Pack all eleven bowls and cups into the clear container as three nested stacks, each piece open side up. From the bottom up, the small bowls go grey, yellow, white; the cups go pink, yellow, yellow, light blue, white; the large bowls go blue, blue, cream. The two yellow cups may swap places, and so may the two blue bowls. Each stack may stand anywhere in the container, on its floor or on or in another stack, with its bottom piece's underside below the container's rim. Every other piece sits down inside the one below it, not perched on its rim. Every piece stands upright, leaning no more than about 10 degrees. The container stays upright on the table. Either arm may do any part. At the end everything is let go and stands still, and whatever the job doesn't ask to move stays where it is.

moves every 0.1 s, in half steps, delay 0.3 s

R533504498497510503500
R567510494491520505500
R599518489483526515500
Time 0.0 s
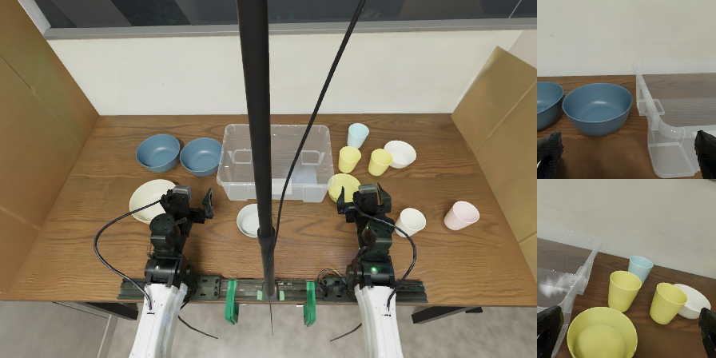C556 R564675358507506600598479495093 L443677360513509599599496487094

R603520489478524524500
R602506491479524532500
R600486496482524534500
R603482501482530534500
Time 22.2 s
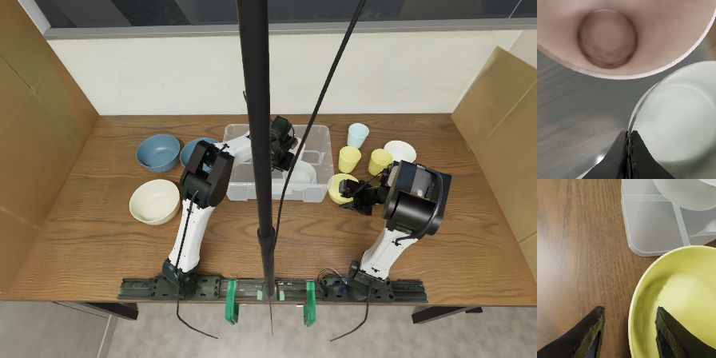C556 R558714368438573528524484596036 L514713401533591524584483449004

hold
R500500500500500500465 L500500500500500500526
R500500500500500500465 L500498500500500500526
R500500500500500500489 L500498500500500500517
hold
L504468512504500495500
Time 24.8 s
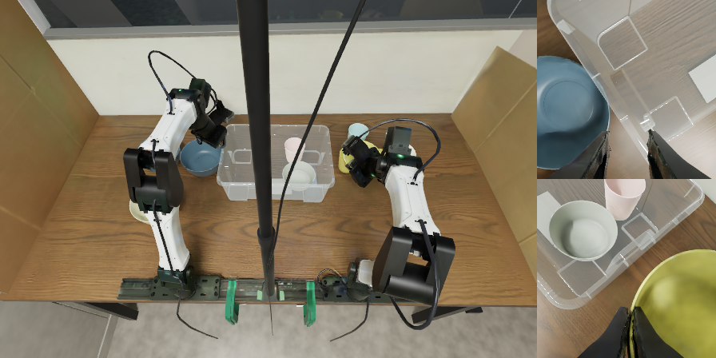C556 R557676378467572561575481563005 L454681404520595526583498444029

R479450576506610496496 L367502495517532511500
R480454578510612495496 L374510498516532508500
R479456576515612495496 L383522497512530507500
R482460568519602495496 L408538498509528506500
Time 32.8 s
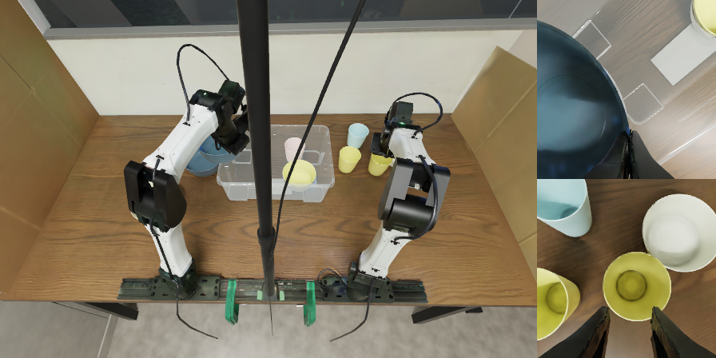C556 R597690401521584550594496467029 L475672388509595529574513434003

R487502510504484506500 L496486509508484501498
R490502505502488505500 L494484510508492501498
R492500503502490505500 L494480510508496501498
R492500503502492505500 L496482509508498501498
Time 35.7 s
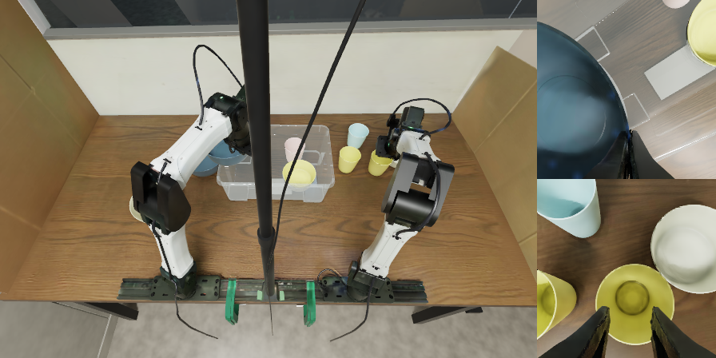C556 R599693404510583555598501480040 L481670387504594535583516446003

R511504517505500498513 L573598528488498508498
R508498514505500498500 L567616526487496510498
R506506507 L553626523490496509498
R503516503 L541634521492496510498
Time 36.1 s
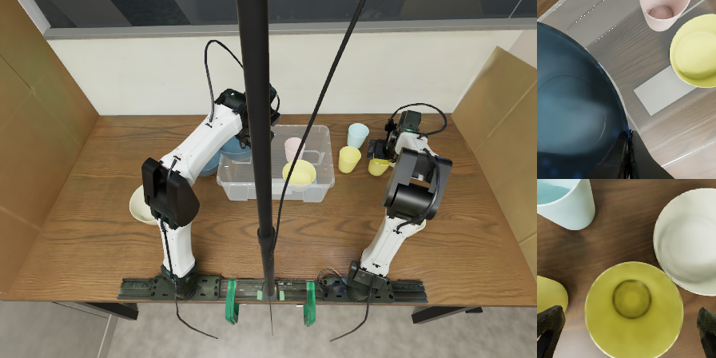C556 R600700406509585552598502479092 L491669391508593537581516444003

R502520501 L520640510492496510498
R501526496 L503654497487496512498
R501526496 L494644493487496512498
R501524496500500500500 L490628492489496511498
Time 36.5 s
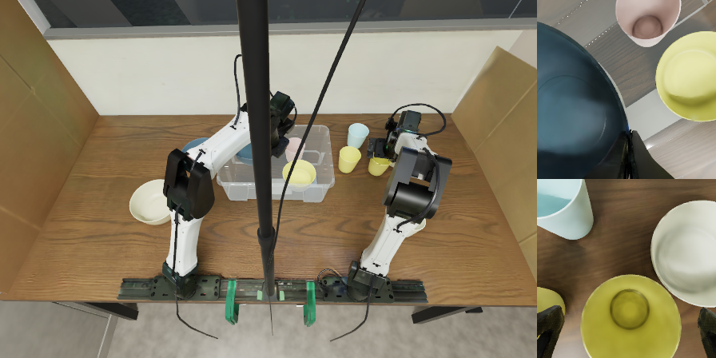C556 R600700408510583554598502479093 L502683396508592537582515444003

R501522496 L490602492492498510498
R501520496 L490584492493498508498
R501520496 L491574490492498510498
R501520496 L492572488490498509498
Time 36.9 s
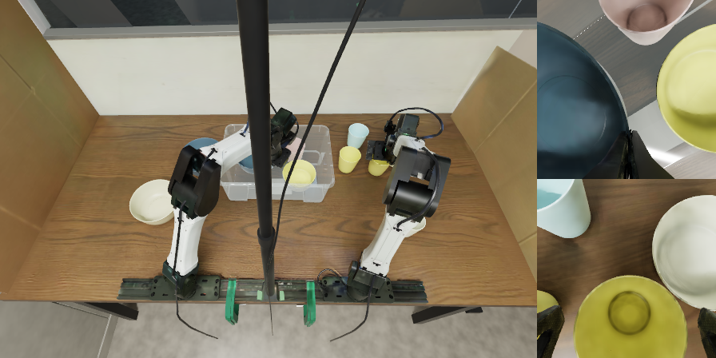C556 R601703408510583555598502479093 L503696397508593537582515445003

R502514494 L490568487489500511498
R500510494 L489566485489500511498
R501506496 L489562485489500511498
R501506496 L489560485489500511498
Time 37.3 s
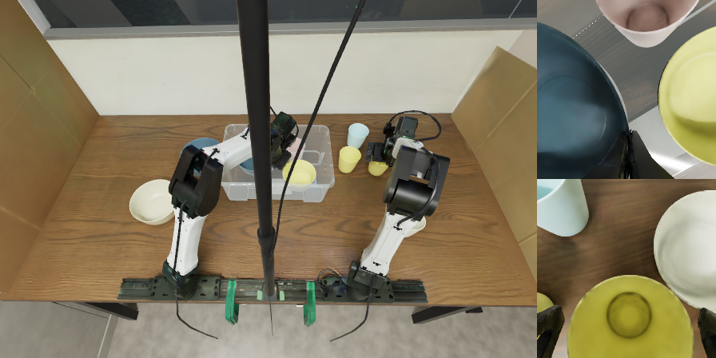C556 R601706408510583555598501479093 L504700398509592539583515446003

R501504496 L489558485489500511498
R501504496 L489558485489500511498
R501504496 L490550487490500509498
R501504498 L497528492496500505498
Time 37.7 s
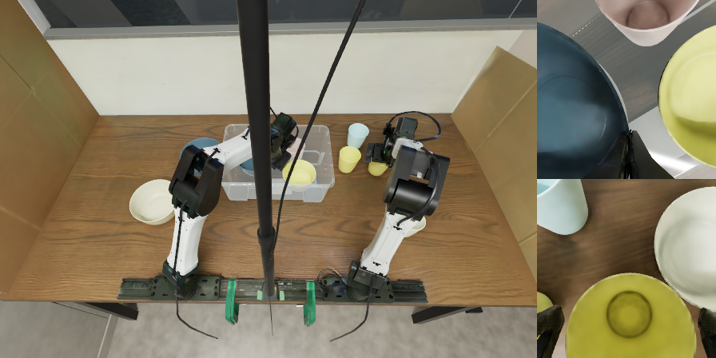C556 R601706408510583555598502479093 L504701398509592539583515446003

L499508497
hold
hold
hold
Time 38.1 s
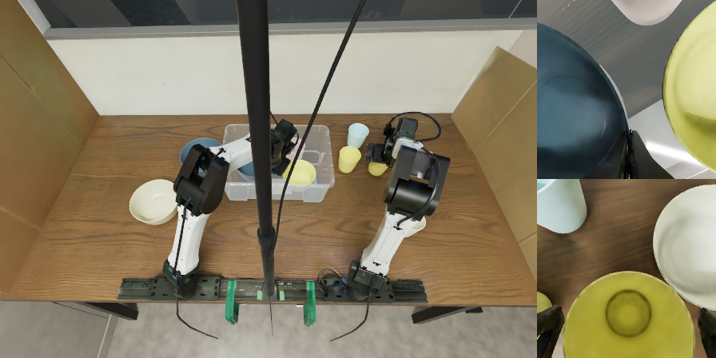C556 R601707407510583554598502479093 L502708397504594535582516445003

hold
R500500500501500498460 L498498499498500499527
R500500500501500498460 L498498499498500499527
R500498500500500500460 L500498500498500499517
R498498499500500500460
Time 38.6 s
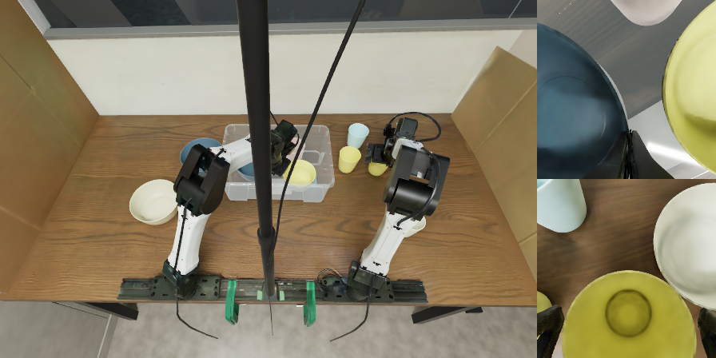C556 R601707407510583554598502479093 L502708397504594535582517445003

R498498499500500500460 L512466507504500495500
L524436516510502491500
R502460511507500498490 L528406522513500488500
R508420523513500494490 L529386524516500487500
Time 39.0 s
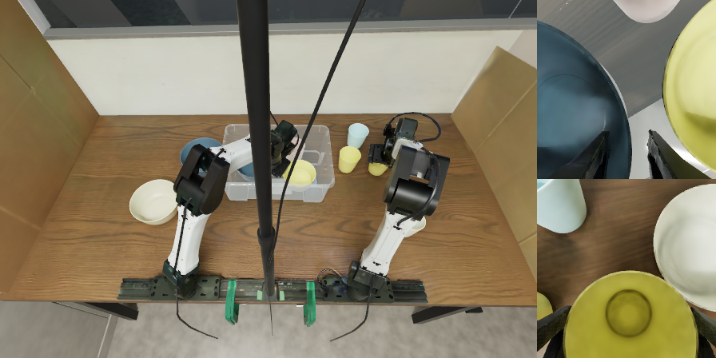C556 R601707408510583555598502479077 L502708396503594534582517445029

R512380530517500494490 L509382514513498490500
R516338541525500491490 L493378508511498489500
R515308538526498489490 L459388501507504492500
R508300524521496491490 L434400498507510494500
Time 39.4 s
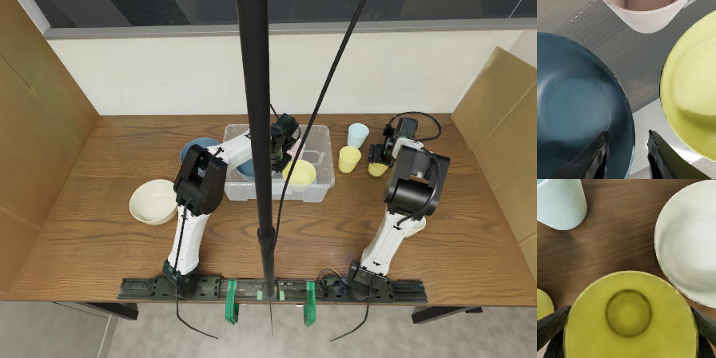C556 R601707407510584553598502479077 L503703397503594534582517446029

R489322511516488493490 L395410506507524494500
R472346506510484495490 L371426505505538493500
R440362506511478498490 L360442501504556495500
R416364512516474498490 L361450497505568493500
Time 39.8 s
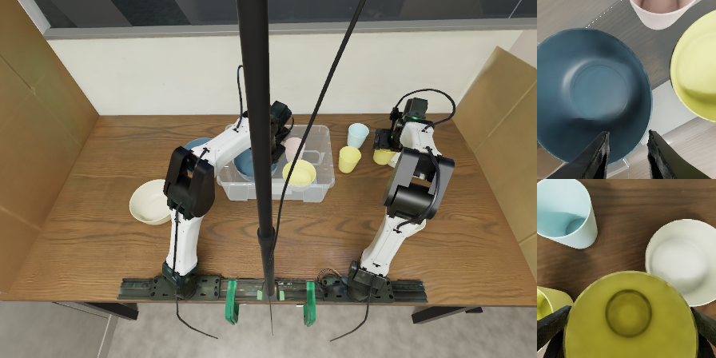C556 R601691409510584553598501480077 L498690395504594534582517445029

R371374516518466498490 L367462495507580492500
R342380513518464498490 L370470496508588490500
R322404510515462500490 L376486492509594488500
R315426505514462501490 L383494493511596487500
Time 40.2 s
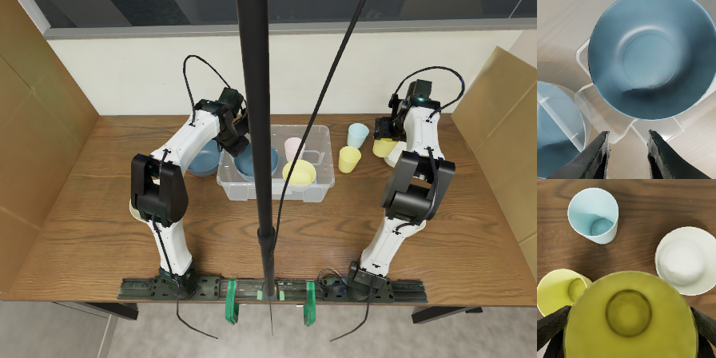C556 R594676407504587550599501489077 L468681397512594533572515432029

R322448503513468501490 L401508500517590485500
R330462500510474502490 L415524508518584486500
R353470498510482502490 L442540505516572487500
R373476500512488503490 L459546505518562488500
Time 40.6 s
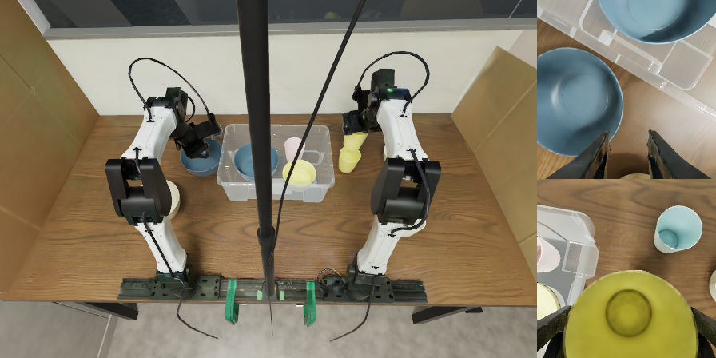C556 R568669409494587550599502510077 L445681394524594523548509413029

R415478503512498503490 L485538511519548490500
R443482503508504501490 L500534511516536491500
R473484502506508502490 L507524509512524492500
R488482504506508502490 L507514503506514491500
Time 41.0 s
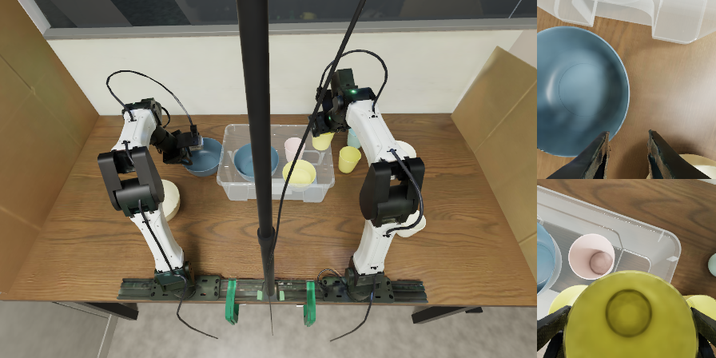C556 R541668409484585550596502527077 L430689393535592515519509402029

R494484504506506502490 L507506505503508493500
R492484503506504502490 L505504504503506493500
R492484503 L505504504502504494500
R493484502 L505504504502502494500
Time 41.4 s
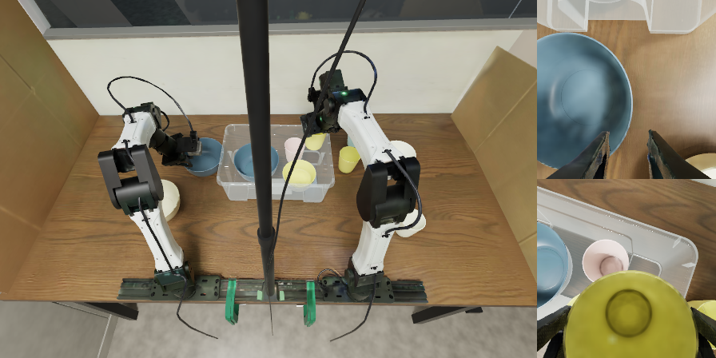C556 R535668409484585551596502527077 L429693393538591516505515401029

R494486500 L503504503
R494486500
R496486500
R498488499
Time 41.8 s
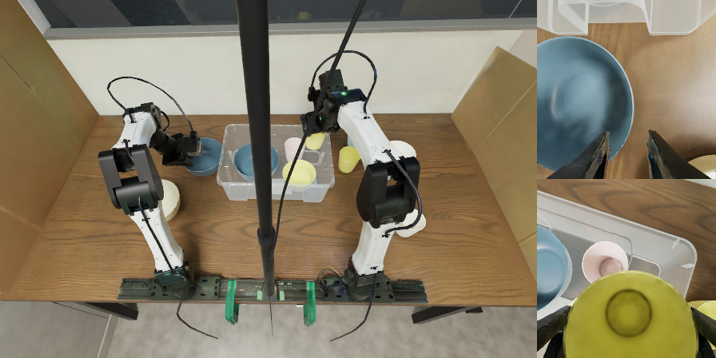C556 R535668410485584552597502525077 L430693394540590516503516401029

R500488500
R500488500
R500488500
R500488500
